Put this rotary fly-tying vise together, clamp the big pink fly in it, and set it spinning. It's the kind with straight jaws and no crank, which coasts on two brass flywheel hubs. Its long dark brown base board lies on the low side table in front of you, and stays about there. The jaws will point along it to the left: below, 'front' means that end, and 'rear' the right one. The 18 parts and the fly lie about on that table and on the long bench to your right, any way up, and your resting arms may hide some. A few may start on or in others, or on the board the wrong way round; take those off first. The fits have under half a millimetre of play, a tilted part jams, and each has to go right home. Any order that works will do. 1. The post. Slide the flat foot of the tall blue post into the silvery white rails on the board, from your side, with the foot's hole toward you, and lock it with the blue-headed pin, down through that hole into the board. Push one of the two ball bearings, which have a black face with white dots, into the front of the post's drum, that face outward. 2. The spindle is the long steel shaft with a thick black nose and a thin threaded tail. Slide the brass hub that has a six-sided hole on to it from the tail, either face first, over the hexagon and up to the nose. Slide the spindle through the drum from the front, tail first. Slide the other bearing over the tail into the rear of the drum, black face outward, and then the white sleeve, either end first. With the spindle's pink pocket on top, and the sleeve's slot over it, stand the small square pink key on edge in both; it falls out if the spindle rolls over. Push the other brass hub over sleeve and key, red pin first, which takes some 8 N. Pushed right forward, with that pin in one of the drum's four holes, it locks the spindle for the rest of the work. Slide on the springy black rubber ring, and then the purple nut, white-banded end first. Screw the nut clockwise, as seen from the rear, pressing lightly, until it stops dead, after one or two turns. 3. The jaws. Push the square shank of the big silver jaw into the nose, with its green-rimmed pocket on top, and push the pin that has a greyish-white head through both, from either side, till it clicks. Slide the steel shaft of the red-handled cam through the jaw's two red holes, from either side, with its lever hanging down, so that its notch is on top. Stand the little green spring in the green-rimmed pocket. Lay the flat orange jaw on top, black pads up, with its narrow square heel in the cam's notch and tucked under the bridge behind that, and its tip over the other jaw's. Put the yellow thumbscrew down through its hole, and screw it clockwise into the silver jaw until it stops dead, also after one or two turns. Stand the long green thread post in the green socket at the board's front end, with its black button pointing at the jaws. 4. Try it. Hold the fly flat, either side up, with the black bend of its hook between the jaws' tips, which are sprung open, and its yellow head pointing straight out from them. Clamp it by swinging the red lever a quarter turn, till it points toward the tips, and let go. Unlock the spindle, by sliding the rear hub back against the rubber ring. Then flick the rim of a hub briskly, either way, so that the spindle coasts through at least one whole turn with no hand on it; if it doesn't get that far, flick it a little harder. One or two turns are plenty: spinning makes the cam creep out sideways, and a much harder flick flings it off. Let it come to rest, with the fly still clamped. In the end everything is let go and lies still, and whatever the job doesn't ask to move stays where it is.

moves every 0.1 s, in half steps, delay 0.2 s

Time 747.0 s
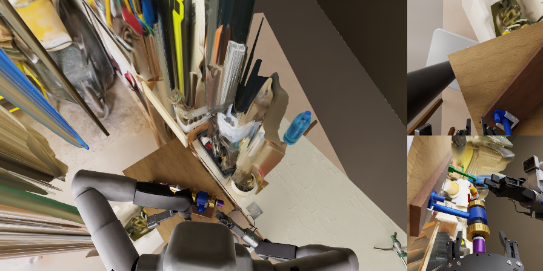C562 R516779300420482557492409460070e619729250 L487781291510599488469515594019e407689305

L496512490498502502500e512476505
L496512492498502502500e518466507
L492512496500504502500
L494510496
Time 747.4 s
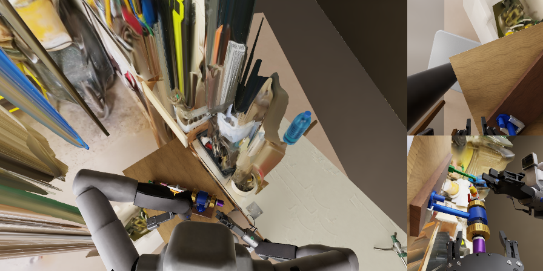C562 R516779300420482557492409460070e619729250 L486784288510599486471516594019e408688305

L498504498e506486502
Le508484502
L496500502
hold
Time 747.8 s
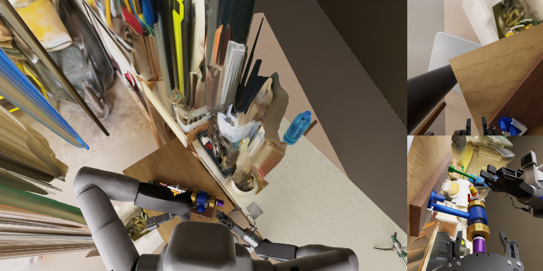C562 R516779300420482557492409460070e619729250 L485785288509599485472516595019e409686306

hold
hold
hold
L512472543516506499540
L522446585532512498540
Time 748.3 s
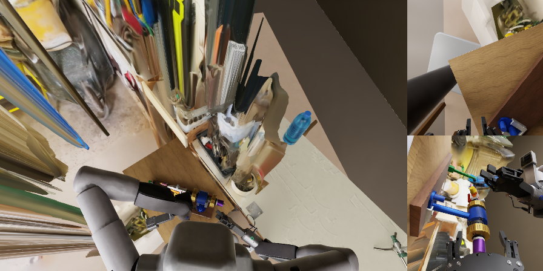C562 R516779300420482557492409460070e619729250 L485785288509599486472516595019e410684306

L531430605540514498539
L531430607540514498520e530422492
L531428607540514498508e531420488
L532424623546514498500
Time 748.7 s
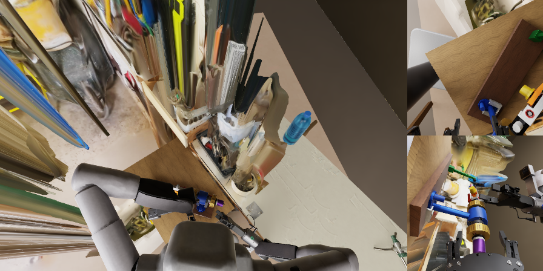C562 R516779300420482557492409460070e619729250 L489775302509600504480498598065e412676306

L535422628548512498500
L529428603540512498500e523448485
L519456561524508499500e517460487
L503484522508502502500
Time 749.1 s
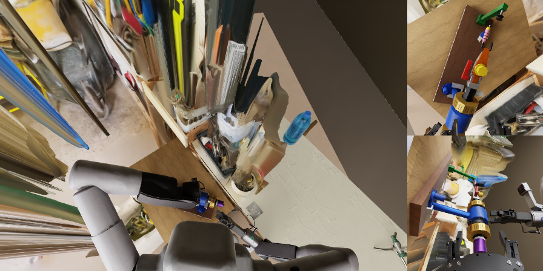C562 R516779300420482557492409460070e619729250 L495761324512594532490469595070e416665304

hold
hold
hold
hold
